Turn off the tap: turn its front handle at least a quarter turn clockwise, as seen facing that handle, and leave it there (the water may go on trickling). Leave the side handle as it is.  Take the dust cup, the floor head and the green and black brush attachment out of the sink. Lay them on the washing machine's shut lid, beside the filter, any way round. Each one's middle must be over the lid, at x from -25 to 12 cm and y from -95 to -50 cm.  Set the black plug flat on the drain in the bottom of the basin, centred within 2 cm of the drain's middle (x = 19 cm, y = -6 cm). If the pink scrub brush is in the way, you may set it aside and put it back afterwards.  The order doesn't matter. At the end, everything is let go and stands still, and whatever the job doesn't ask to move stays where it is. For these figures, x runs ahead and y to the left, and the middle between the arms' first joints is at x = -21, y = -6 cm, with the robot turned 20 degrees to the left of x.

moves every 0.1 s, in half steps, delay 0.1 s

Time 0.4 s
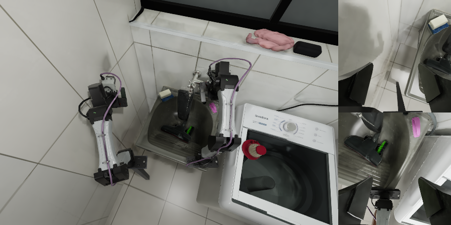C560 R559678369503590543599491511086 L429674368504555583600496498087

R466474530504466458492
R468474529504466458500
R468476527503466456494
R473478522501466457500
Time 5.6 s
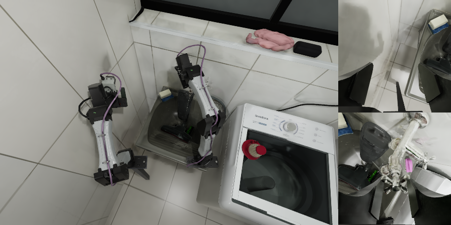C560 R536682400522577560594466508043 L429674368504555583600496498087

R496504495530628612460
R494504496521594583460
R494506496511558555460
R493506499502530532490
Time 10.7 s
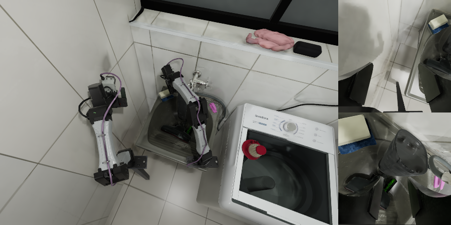C560 R518719414521584549592466520046 L429674368504555583600496498087

R497496521506484504500
R498498519504484505500
R503502514502488504500
R502502513502488504500
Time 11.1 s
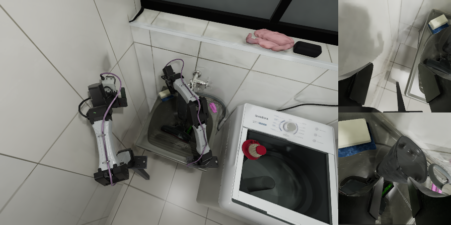C560 R518721417518584552590465526046 L429674368504555583600496498087

R501504511501488502500
R500510509501488502500
R500508509501490502500
R500504504499494503500
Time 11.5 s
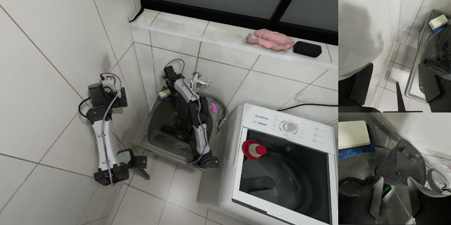C560 R519723419516583553588464531046 L429674368504555583600496498087

R499498503
hold
hold
hold
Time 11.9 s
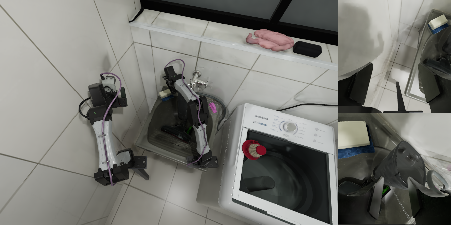C560 R519723420515583554588464532046 L429674368504555583600496498087

R500508509
R501518515
R503532525
R501542530
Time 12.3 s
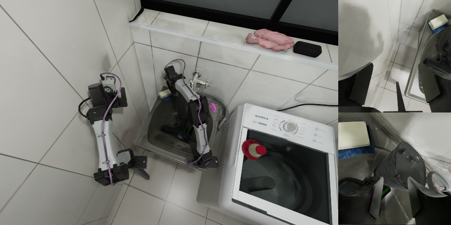C560 R520724421514583553588465532046 L429674368504555583600496498087

R501544530
R499530525
R498518523
R495510522
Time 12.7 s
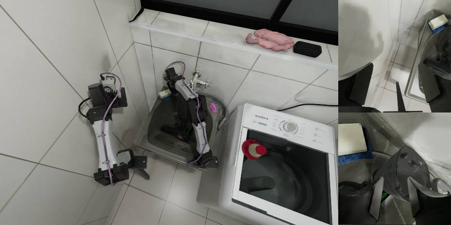C560 R521731423514584552588465532046 L429674368504555583600496498087

R497512521
R497514521
R497514521
R497514521
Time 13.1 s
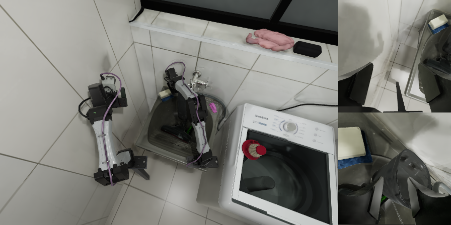C560 R521733425514584552588465532046 L429674368504555583600496498087

R497512521
R497506517
R497502512
R496498511
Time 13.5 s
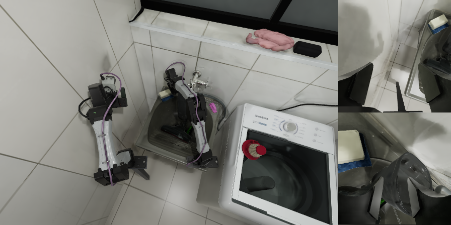C560 R521735427514584552588465532046 L429674368504555583600496498087

R496498511
R495498509
R495498509
R497498508
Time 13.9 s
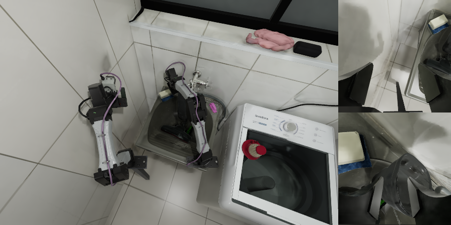C560 R521735427514584553588465532046 L429674368504555583600496498087

R497502504
R498502501
hold
R500500500500498500460
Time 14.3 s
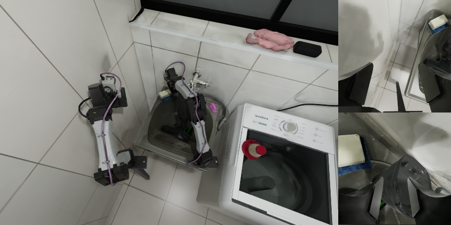C560 R521735428514584553588465532046 L429674368504555583600496498087

R500500500500498500460
R500500500500498500471
R507502496500500496485
R507502496500500496485
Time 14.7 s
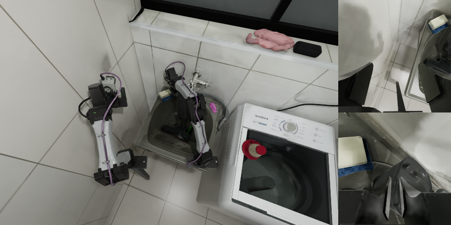C560 R520735428512584554588467533016 L429674368504555583600496498087

R507502496500500496485
R500496496
R494490492
R480480487
R470470484
R460458477
R453452472
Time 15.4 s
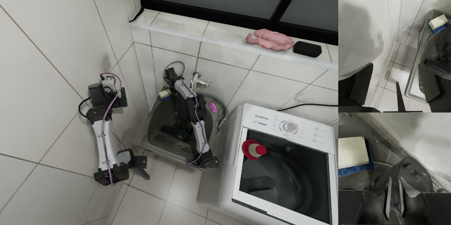C560 R518734428512583554588466533014 L429674368504555583600496498087

R452450466499502498488
R451446464502504499489
R450444453503504501490
R448442443503504501490
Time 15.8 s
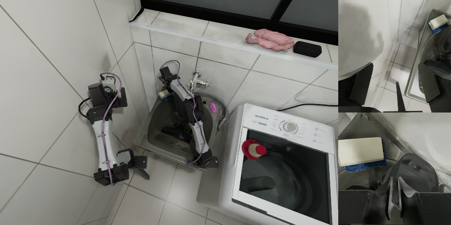C560 R510729425511583554588466535011 L429674368504555583600496498087

R449430436504506503490
R452412434506506504490
R460382428510508506490
R465354424514510511490
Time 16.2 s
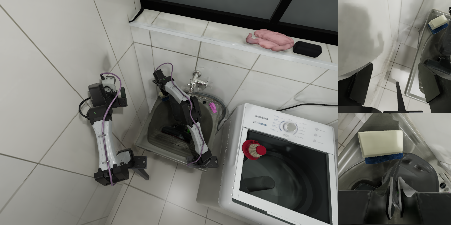C560 R501729417510585551587467537011 L429674368504555583600496498087

R481362443514510511490
R485350436515512513490
R487350428512512512490
R494378434510510506490
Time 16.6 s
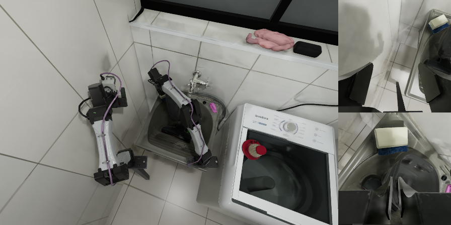C560 R495717410507584554589470534011 L429674368504555583600496498087

R501404446507508505490
R511430463506508504490
R517442476505508502490
R515444480507506501490
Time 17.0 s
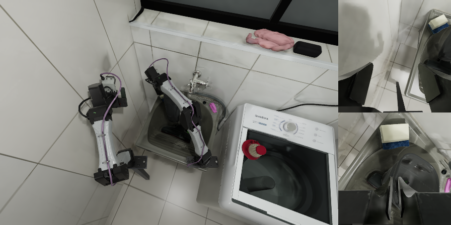C560 R492710405507584554590472532011 L429674368504555583600496498087

R514442482508506503490
R511446486508504503490
R505456488508502503490
R499476494
